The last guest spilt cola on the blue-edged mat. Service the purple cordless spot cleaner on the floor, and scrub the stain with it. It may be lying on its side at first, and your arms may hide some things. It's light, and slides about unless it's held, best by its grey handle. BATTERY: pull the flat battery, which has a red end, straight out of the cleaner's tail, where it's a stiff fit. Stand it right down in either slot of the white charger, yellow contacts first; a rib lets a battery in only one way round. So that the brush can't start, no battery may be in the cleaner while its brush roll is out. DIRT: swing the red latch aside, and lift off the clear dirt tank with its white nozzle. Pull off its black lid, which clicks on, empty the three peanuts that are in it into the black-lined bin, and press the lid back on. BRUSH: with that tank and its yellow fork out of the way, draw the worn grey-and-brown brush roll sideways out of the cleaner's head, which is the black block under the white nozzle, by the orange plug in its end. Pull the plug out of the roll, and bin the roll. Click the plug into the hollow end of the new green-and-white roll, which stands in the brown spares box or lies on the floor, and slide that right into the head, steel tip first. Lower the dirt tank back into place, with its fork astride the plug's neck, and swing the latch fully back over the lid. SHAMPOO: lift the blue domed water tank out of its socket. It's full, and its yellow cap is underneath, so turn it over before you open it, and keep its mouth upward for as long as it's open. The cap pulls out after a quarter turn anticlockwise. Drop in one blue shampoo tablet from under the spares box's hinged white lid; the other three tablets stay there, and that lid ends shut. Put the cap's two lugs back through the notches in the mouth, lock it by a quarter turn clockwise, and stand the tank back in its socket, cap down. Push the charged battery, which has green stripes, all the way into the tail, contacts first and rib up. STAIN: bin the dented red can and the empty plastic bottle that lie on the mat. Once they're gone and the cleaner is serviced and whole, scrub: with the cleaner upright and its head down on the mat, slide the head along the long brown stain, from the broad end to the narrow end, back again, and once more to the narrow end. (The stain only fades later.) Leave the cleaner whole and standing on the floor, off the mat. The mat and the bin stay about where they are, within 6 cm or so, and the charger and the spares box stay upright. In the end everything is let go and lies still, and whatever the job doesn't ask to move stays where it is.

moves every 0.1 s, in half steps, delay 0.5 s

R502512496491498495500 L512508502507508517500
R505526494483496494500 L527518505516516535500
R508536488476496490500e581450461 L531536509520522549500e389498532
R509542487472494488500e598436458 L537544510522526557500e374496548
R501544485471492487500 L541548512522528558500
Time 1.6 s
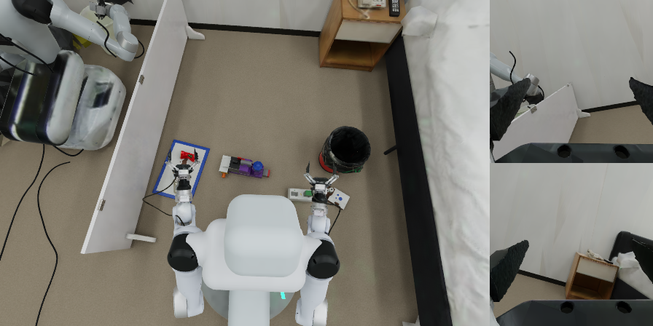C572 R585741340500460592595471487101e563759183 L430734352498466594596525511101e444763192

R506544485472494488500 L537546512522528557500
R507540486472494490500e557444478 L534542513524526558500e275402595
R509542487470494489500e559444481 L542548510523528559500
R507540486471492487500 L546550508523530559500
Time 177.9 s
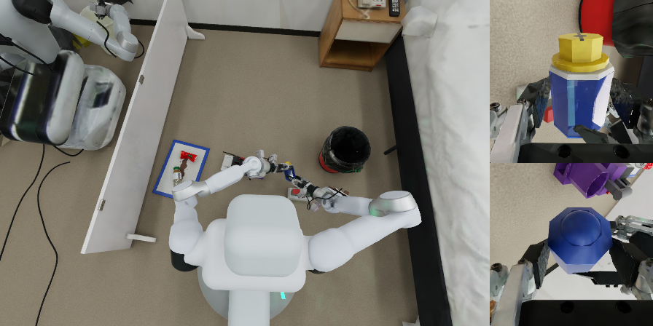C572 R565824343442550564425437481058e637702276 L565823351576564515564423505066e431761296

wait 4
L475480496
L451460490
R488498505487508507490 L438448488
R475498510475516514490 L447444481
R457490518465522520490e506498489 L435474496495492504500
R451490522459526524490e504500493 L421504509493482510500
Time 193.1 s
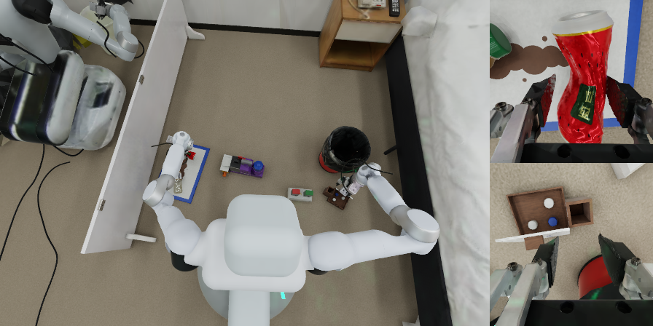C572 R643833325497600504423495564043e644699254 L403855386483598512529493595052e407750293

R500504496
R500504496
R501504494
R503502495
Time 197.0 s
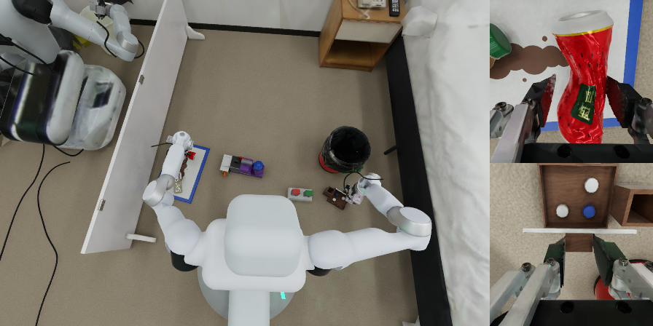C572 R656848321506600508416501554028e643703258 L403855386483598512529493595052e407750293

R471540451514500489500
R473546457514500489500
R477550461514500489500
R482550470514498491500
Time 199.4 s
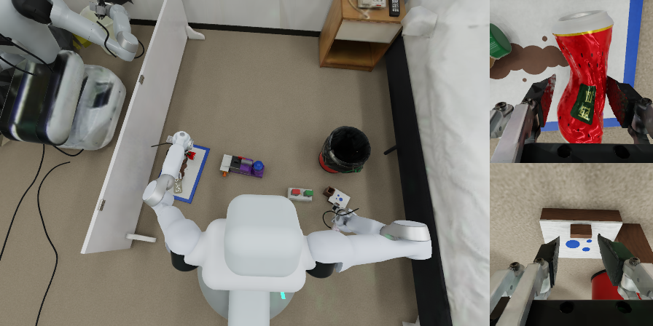C572 R645857303527588540416502554040e643706250 L403855386483598512529493595052e407750293

R468484519501496503500 L527486500510512507490
R437466539499494506500 L555474502520522517490
R404450559498492508500 L597464500527536523490
R392440570500490509500 L618454502530544525490
R383438574499488511500 L623448503532546525490
R385436574499490511500 L623448501532544525490e500522466
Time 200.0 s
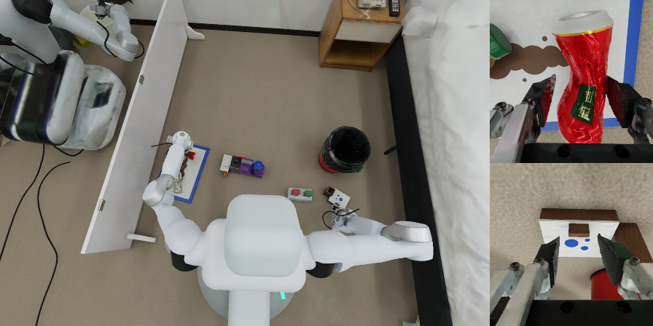C572 R644856303527588540416501554040e644705249 L403854386482598513530493595052e406750292

R384436575500490509540 L624450499532544525490e509526473
R383436574500488509540 L624452495530542525490
R384436573499488511532e493522526 L624450495529542526490
R386436572500490509513e491528531 L623450496531542527490
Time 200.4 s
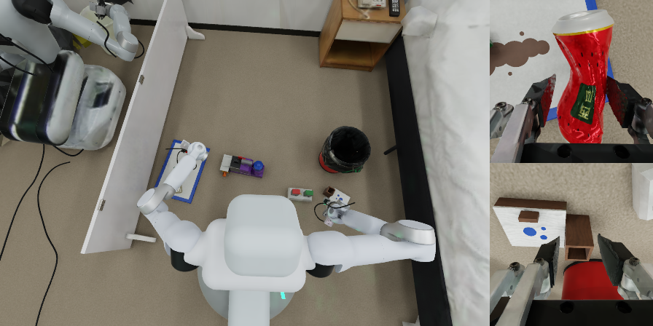C572 R626847313520590539413499549040e644703250 L418846387471588537554483583052e401752283

R386438572500490509500 L624452495531542527490
R384438568497488510500 L620452494529540526490e527524496
R388434573500490509500 L617450495529540526490e527524496
R387434575500490509500 L614454493528540528490
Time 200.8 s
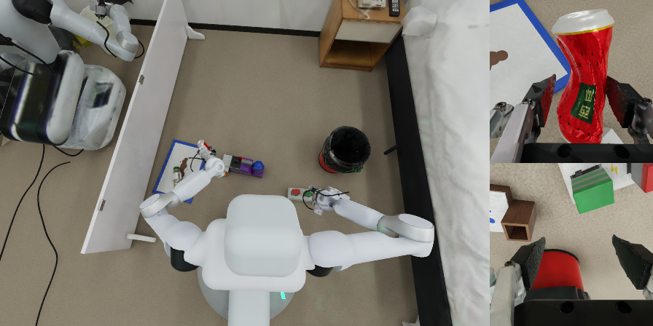C572 R604835326512592538409495542075e643704254 L441835388470570565579481558052e402756279

R388436573498490508500 L614456493530542529490
R392436575501490507500e461534572 L611454499530542529490
R394436574501490507500e457534570 L604456500530540529490
R392440570498490508500 L604456500530540529490e520506510
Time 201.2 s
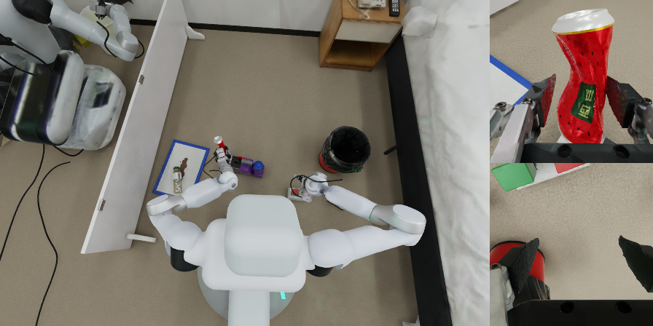C572 R582823339504593536407490536083e640709264 L465824388480546587596489527052e406759279

R394438574498490508500 L581468499524532524490e515506506
R396436575500492509500 L555480499517522515490
R396436575500492509500 L528492499509512509490
R395438572498490508500 L511498501
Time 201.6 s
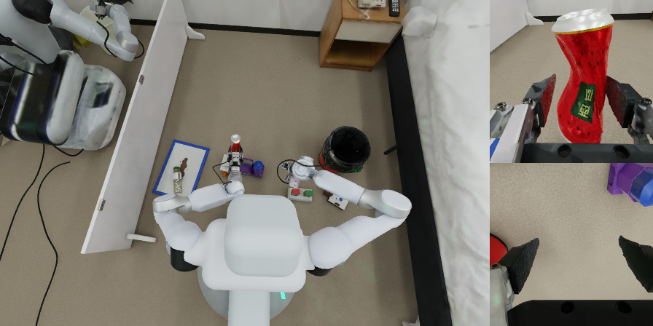C572 R559811353497594534405486529083e633713279 L488813387501523597600507497052e410760282

R396436575498490508500 L504500500
R399438574498492508500 L504500500
R421450561499494506500 L504498500
R442462547500496504500 L504498500
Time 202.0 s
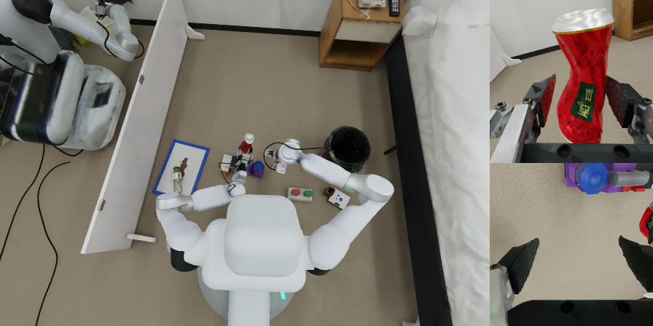C572 R536799365488594531404481523083e621716295 L503807387519509598595523480052e412760284

R473480526 L504500500
R492492512 L504500500
R503500504 L504500500
L504500500
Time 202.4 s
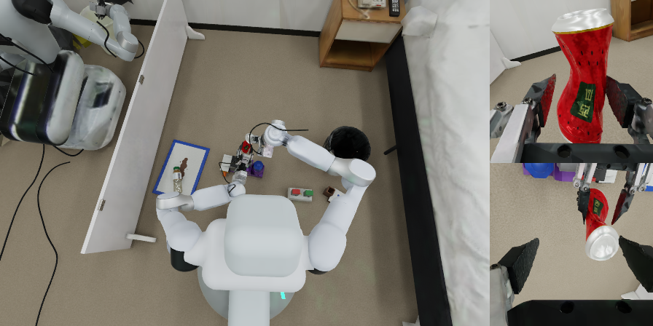C572 R515788378481594528404476516083e607715309 L503807387520508598595524479052e412760284

L504500500
hold
hold
hold
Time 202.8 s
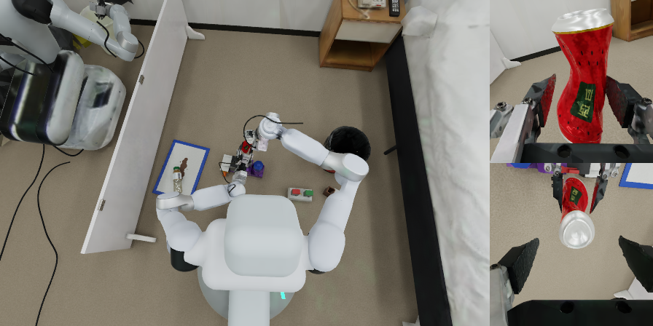C572 R509784382479594528404474514083e601713313 L503807387520508598595524479052e412760284

R497518505503500499500
R493538510508500497500
R490550506505500498500
R488550505
R492544512
R492544512
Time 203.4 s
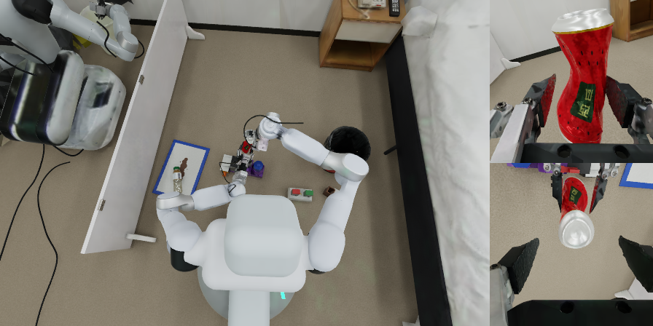C572 R509784383479594528404474514083e601714313 L504807387520508598595524479052e413760284

R494536508
R495528504
R499514502501498498460
R498506499500498500460
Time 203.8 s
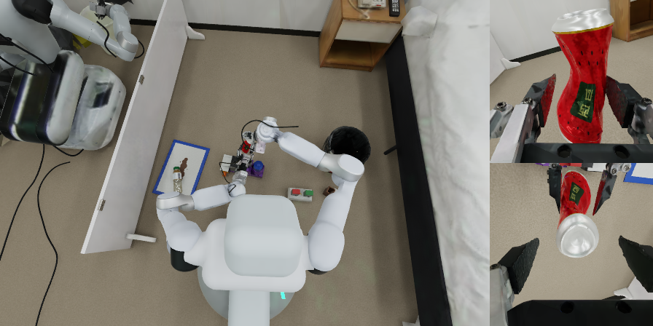C572 R508792386480593531404475513083e599717314 L504807387520508598595524479052e413760284

R496502498500500500460
R501502498500500500460
R501502498500500500460
R498502499500500500460
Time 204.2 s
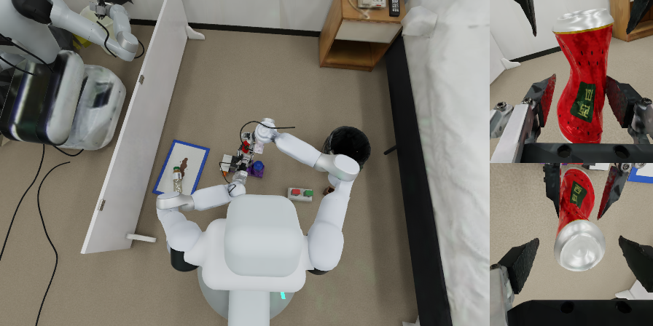C572 R507798387480593531404475513078e597720314 L504807387520508598595524479052e413760284

R500502500500500500460
hold
hold
hold
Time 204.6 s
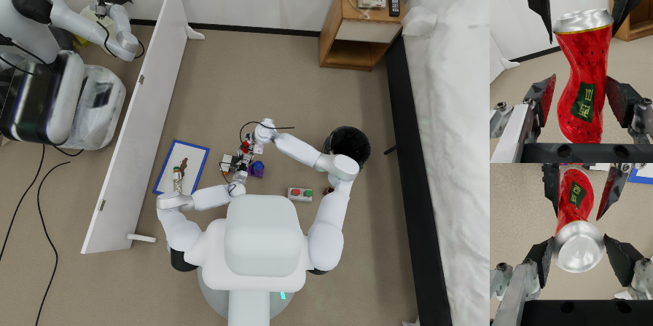C572 R506799387480593531404475513053e597720314 L504807387520508598595524478052e413760284

hold
L500498500500500500524
L500498500500500500524
L500500500500500500521
L500500500500500500507
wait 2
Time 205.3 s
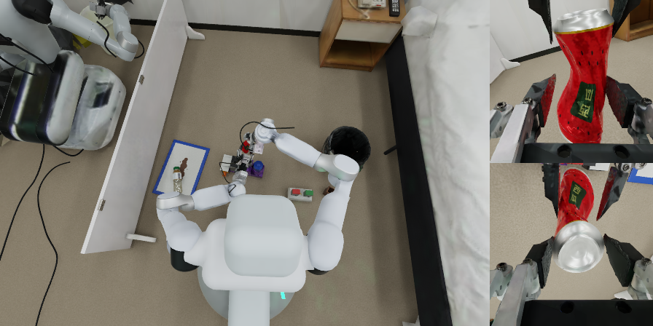C572 R506799387480593531404475513053e597720314 L504807387520508598595524478053e413760284

hold
hold
hold
hold
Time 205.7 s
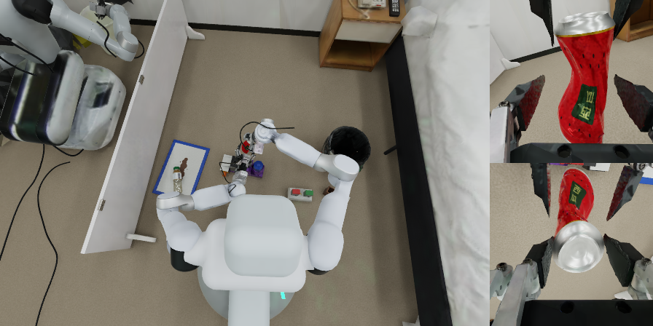C572 R506799387480593531404475513053e597720314 L504807387520508598595524479075e412760284

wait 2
L495498470
L488496440
R534478500 L487500421
R568456499502500496490 L489498420
R603434506503502495490 L461512444488496498500e462494456
R609424502502500496490 L435530464475492496500e450484454
R623428505505502496490 L403536475467486494500
R626434504505502496490 L394538470463486494500
R628446501503500495490 L390540465461486493513
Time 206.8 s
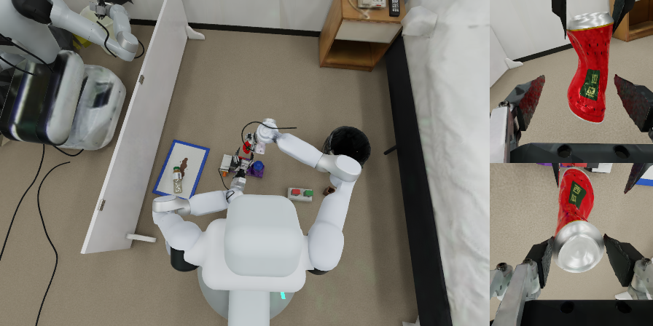C572 R511797387481593531404476513053e600718312 L501805376519508598595525479075e407759280

R631450503503500495490 L391538466463486492513
R631458503503502495490 L390540468464486495509e441446454
R633462504 L389542467464488495500e447444455
R636468503503502495490 L389540467465486493500
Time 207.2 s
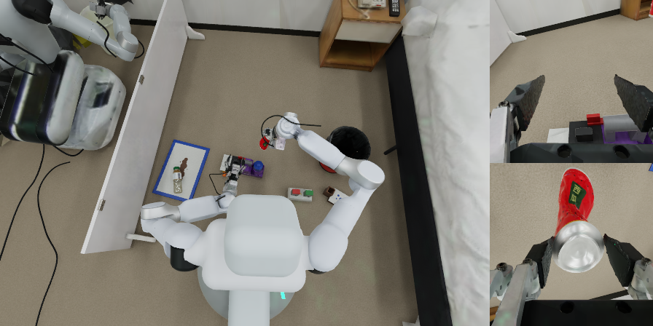C572 R535784387484593532403479514053e615710304 L485812368513526596597519482075e397755271

R644474505503502495490 L385540470464486495500
R641480505503502495490 L388542469464488495500
R651486504500504491490 L382542471466486496500
R657492500500504491490 L381542472465486498500
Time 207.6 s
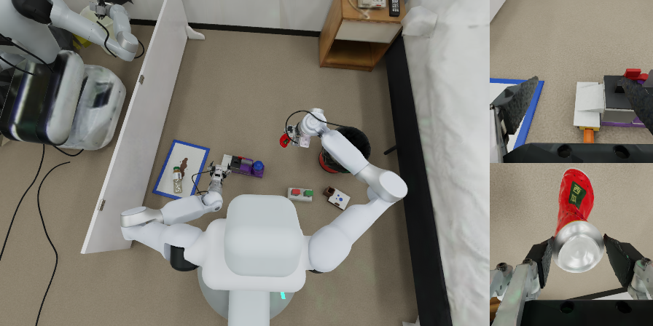C572 R562776387487594533403482513053e627703292 L461822361505551586599510488087e384743264

R667496499501504489490e488382480 L380542474463486497500
R670502498501506489490 L378540475463484497500e486468484
R657506500501504489490 L373542475465484498500e491480486
R651512499500504491490e487472507 L375544471463484497500
